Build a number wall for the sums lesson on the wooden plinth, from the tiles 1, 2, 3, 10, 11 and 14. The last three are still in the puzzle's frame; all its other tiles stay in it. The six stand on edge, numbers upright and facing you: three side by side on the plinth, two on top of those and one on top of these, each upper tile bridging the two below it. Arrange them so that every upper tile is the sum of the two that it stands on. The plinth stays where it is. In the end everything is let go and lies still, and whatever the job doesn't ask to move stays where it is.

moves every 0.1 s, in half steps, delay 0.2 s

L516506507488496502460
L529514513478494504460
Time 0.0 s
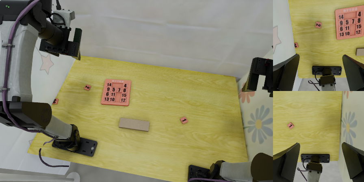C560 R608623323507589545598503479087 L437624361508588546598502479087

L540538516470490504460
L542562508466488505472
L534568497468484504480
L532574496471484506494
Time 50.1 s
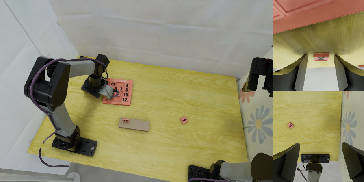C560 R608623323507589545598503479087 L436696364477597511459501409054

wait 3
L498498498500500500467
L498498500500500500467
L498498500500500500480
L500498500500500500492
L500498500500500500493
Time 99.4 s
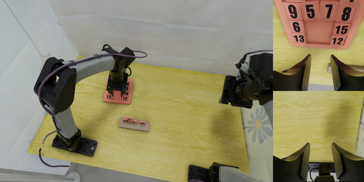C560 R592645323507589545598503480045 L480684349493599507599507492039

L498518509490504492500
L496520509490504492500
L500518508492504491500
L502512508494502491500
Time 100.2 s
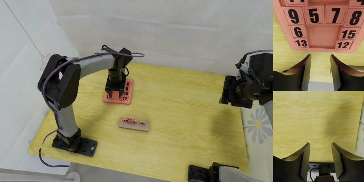C560 R592645323507589545598503480045 L477688350494600500599506490039

L506506509499502494500
L506504509
L505502507
L505498507
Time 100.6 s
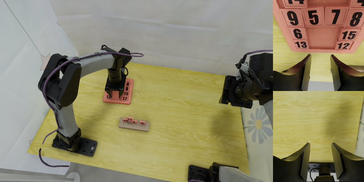C560 R592645323507589545598503480045 L477689350496600499599504489039

L503498505
L501498504
hold
hold
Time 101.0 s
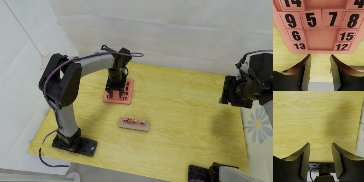C560 R592645323507589545598503480045 L478689350497600499599503488039

hold
L500512502502498500500
L499528504500496500500
L498530502
L495532495
L494526489
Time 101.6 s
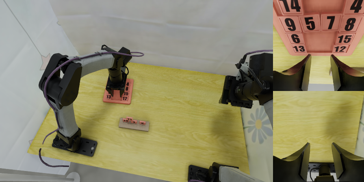C560 R592645323507589545598503480045 L479690352498600501599502489039

L493524485
L490522482
L487518478496496503500
L485514475496494503500
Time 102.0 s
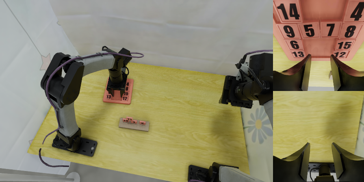C560 R592645323507589545598503480045 L479692353499600502599502489039

L483510475496494503500
L483504477498492502500
L484500479500492500500
L485496478500492500500
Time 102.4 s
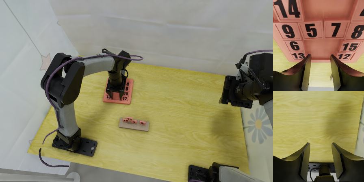C560 R592645323507589545598503480045 L478695351497600499599503489039

L483496477500492502500
L485494476500492502500
L483494477498492502500
L485494476498492502500
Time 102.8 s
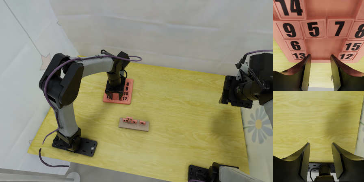C560 R592645323507589545598503480045 L477695350498600500599502490039

L485494478498492502500
L488488480498492502500
L488482482498492502500
L488470482498492502500
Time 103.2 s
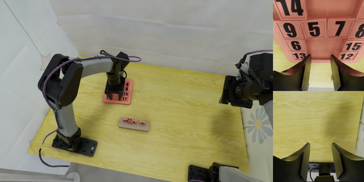C560 R592645323507589545598503480045 L477695350499600500600501491039

L488458482498494502500
L488444482498494502500
L491432484498494502500
L491444484498494502500
L488458480497494505500
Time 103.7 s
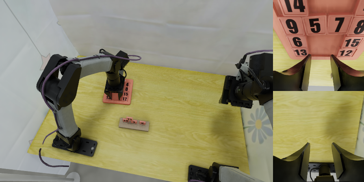C560 R592645323507589545598503480045 L477692350499600500600501491039

L485474476497494505500
L487478478497494505500
L488478482498494502500
L490478482498494502500
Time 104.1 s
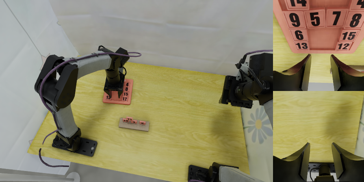C560 R592645323507589545598503480045 L477688350499600500600501491039

L491482484
L493490487
L494500491
L496504493
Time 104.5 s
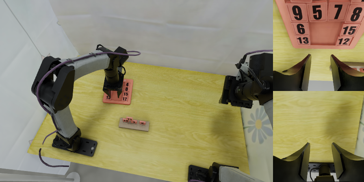C560 R592645323507589545598503480045 L476685348499600501600501493039

L497506496
L497506496
L497506496
L500504498
hold
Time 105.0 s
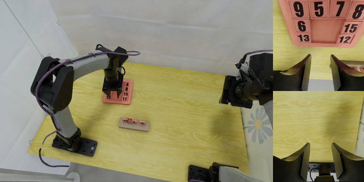C560 R592645323507589545598503480045 L476685348498600500600502494039

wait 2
L508512511500504500500
L514522518
L517528523500508500500
L517528523500506500500
L517528525504506499500
L518524527507506496500
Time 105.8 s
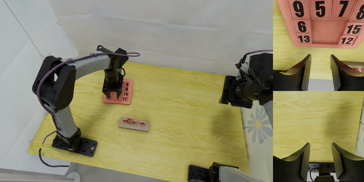C560 R592645323507589545598503480045 L475687347497600497600503494039

L516526527507506496500
L515528522505506497500
L512530518504506499500
L509532515502506500500
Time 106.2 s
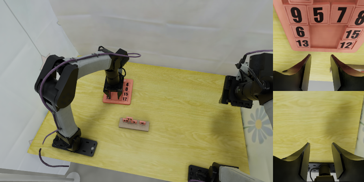C560 R592645323507589545598503480045 L476689348497600498600503494039

L506534511502506500500
L506534509500506500500
L506530509
L506526511502506500500
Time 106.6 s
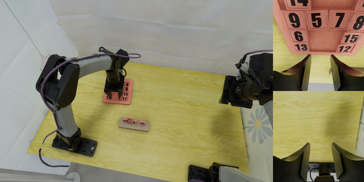C560 R592645323507589545598503480045 L476691349498600499600502494039

L506522511502506500500
L506522509502506500500
L506520509502506500500
L506520509502506500500
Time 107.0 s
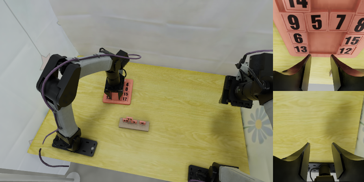C560 R592645323507589545598503480045 L476692349498600499600502494039

L505516507
L503512505
L503506504
hold
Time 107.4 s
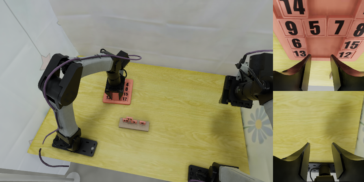C560 R592645323507589545598503480045 L477694350498600499600502493039

hold
hold
hold
hold
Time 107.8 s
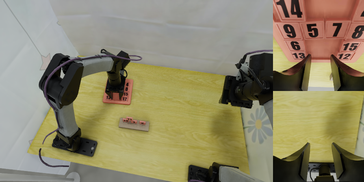C560 R592645323507589545598503480045 L477694350498600500600502492039

L495500495
L493498493498498500500
L490498490498496500500
L490496490
L487494488500494500500
L485494485500492500500
L482494483500492500500
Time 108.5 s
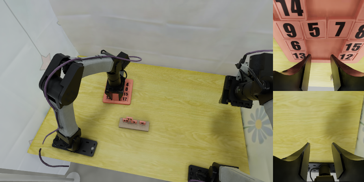C560 R592645323507589545598503480045 L477695350498600499600502492039

L482494481498492500500
L484494483496494503500
L487494484496494503500
L487494486496494503500
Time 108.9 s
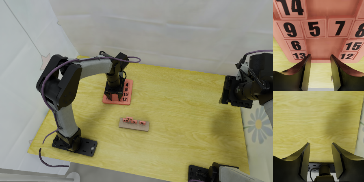C560 R592645323507589545598503480045 L476695349499600501600501492039

L485494487496494503500
L485494487496494503500
L487494488496494503500
L490494490498494502500
L493494493
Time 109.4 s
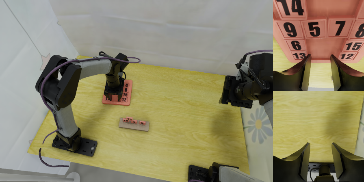C560 R592645323507589545598503480045 L476695348499600501600501492039

L493494495
L496494499
L496494501
L500494502
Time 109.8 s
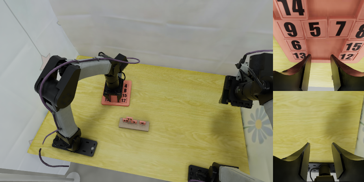C560 R592645323507589545598503480045 L475695347497600500600502494039

L503496504
L503496505
L505496505
L505496505
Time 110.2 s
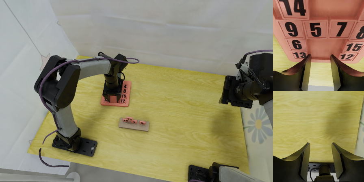C560 R592645323507589545598503480045 L474695346497600499600503495039

L503496505
L503498505
L503498505
L503500505
L503500505
L503494505
L503490505
L503480504
L503470504
L505458505
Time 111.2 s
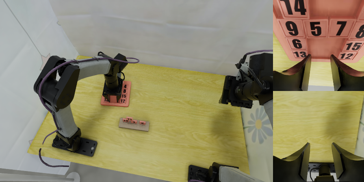C560 R592645323507589545598503480045 L474694346497600499600503495039

L505452505
L495452503498514498500
L483452497494528499500
L471460496490540502500
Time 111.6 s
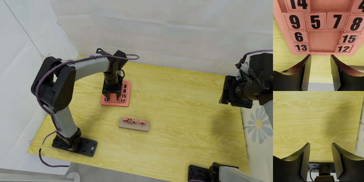C560 R592645323507589545598503480045 L474689347498600500600502494039

L462466491488550502500
L453472491488556502510
L449476490488560500510
L445478493490562500506
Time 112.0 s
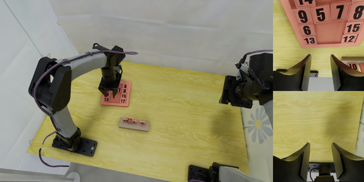C560 R592645323507589545598503480045 L470683347496600498598503480041

L445480493490562500500
L441484491490564502500
L437490490489564504500
L432496487489564506500
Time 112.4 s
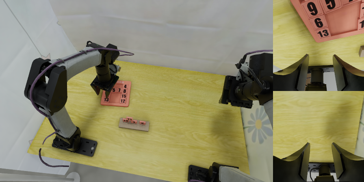C560 R592645323507589545598503480045 L462680346495600495590502456048

L427500484487564509500
L425502482487564509500
L424502487487564509500
L422502487490564510500
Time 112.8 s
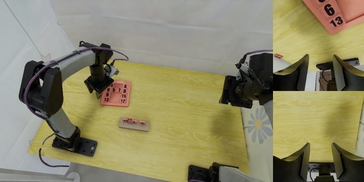C560 R592645323507589545598503480045 L452679345492599494575502434048

L422504487490564510500
L422506489490564510500
L423508493492564510500
L422512497492564510500
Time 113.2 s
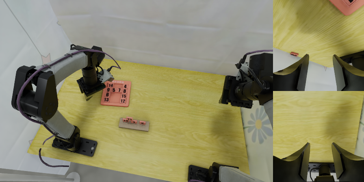C560 R592645323507589545598503480045 L440679343486599494555503417048

L421514504494566509500
L421518512498566509500
L420520516500566508500
L422524518502564508500
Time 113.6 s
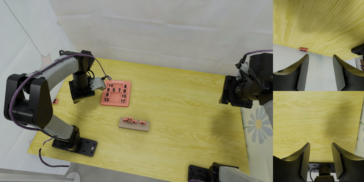C560 R592645323507589545598503480045 L427680340481598493532500405048

L429524524504560507500
L442522526504554507500
L463516530504542507500
L471518530503532505500
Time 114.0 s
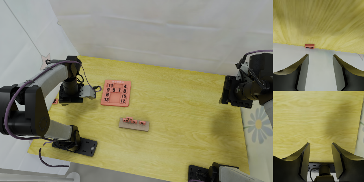C560 R592645323507589545598503480045 L415682338478597497512499401048

L475520527503522504500
L474522522503516504500
L477522519503512504500
L481522518502512502500
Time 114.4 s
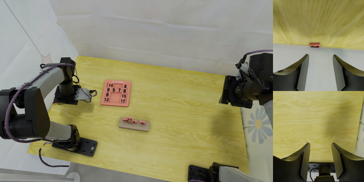C560 R592645323507589545598503480045 L409684339476597501498500400048

L481522516502510502500
L481522516500510502500
L483522516500510502500
L489520515500510502500
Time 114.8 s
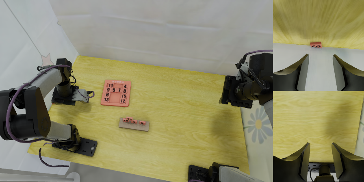C560 R592645323507589545598503480045 L406686340476597502496501400048

L492520512498508502500
L496518511498508500500
L496518511498506500500
L498518509498506500500
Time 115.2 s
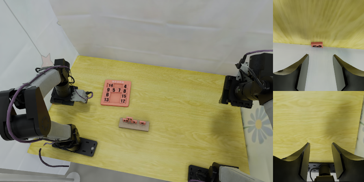C560 R592645323507589545598503480045 L405686341475597503494502400048

L498518509498506500500
L499514506
L499508506
L499502504
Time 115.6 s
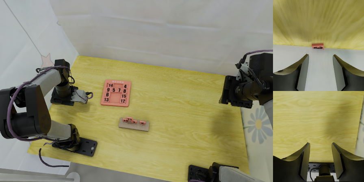C560 R592645323507589545598503480045 L404688341475597503493501400048

hold
hold
hold
hold
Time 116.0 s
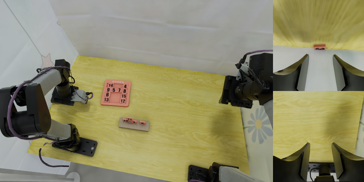C560 R592645323507589545598503480045 L404688342475597504491502400048

L492514500498498500494
L484524499498500500494
L480530502
L483522505
L484514513
L486512513
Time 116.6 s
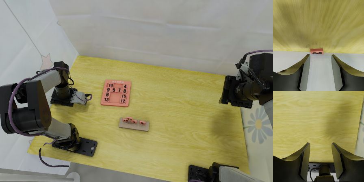C560 R592645323507589545598503480045 L402692341476597501493499400043

L486512511
L491510508
L491510508
L491508508
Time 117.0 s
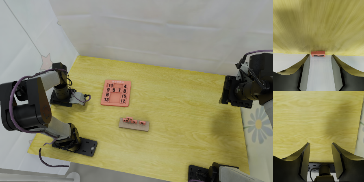C560 R592645323507589545598503480045 L400694342475597502492500400043

L491508506
L493506505
L497504507
L501502504
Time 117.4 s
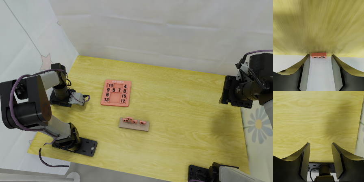C560 R592645323507589545598503480045 L398696342475597502492500400043

L501502504
hold
hold
hold
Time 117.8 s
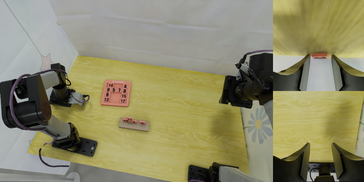C560 R592645323507589545598503480045 L398696343475597503492501400043

hold
L502500500500500500478
L502500500500500500478
L502500500500498500487
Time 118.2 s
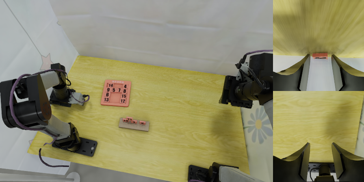C560 R592645323507589545598503480045 L398696343475597503491501400039

L502500500500498500492
L502500500500500500492
L502500500500500500492
L508500498
L516500497
L523498493
L533496491
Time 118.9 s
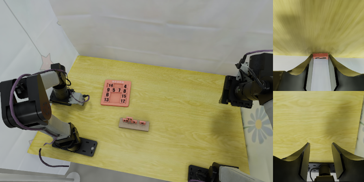C560 R592645323507589545598503480045 L398696343475597503491501400030

L540490488
L544484485
L542472484499482496490
L539462482499466496490
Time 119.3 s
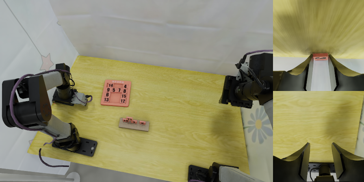C560 R592645323507589545598503480045 L402696343473596504490501401030

L535456489499452496490
L532454496502446498490
L529464492498442498490
L529474484493440497490
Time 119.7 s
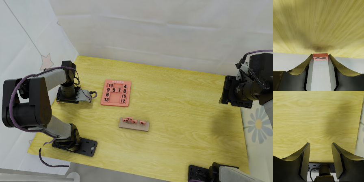C560 R592645323507589545598503480045 L407692344474596502502503400030

L531478484493438497490
L532476485493438497490
L532476487495440497490
L532478487493440495490
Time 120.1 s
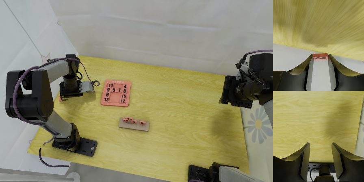C560 R592645323507589545598503480045 L411689346474596496529504404030

L532480485493440495490
L534480485493440495490
L534482485493440497490
L534482487493440497490
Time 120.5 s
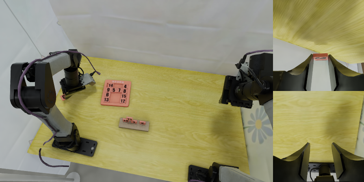C560 R592645323507589545598503480045 L414687347476597490554504416030

L533482489491440496490
L533484489491440496490
L532484487491440496490
L532486485491440496490
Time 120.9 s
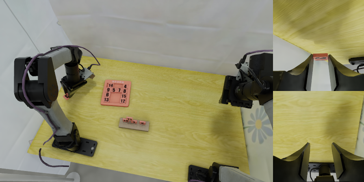C560 R592645323507589545598503480045 L417686349480597485574505433030

L530488486491438496490
L528490488491438496490
L526492489491438496490
L526494489491438496490
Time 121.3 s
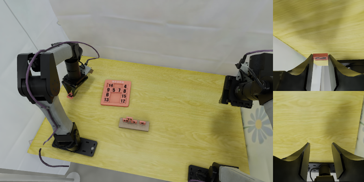C560 R592645323507589545598503480045 L421687351485597481587504452030

L527498491493438495490
L527502493493438495490
L525512493493450495490
L522516496493464495490
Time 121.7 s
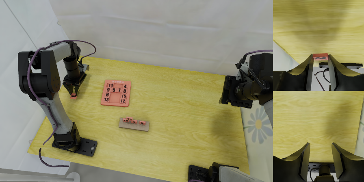C560 R592645323507589545598503480045 L423688352491597478597504477030

L518518498495474495490
L515518501497480496490
L513518502499484496490
L512518498497486496490
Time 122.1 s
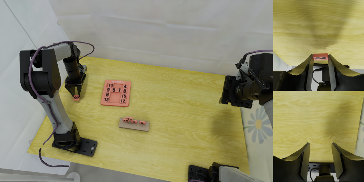C560 R592645323507589545598503480045 L426691352496597474600503496030

L509518496497488496490
L509516494495490495490
L509514494495492495490
L507514493495494495490
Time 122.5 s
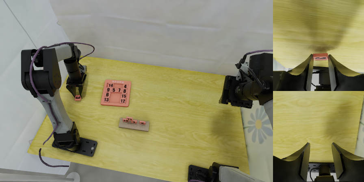C560 R592645323507589545598503480045 L427694352496597475600504500030

L507510493497494496490
L506506491497494496490
L507502493497494496490
L507500493497494496490
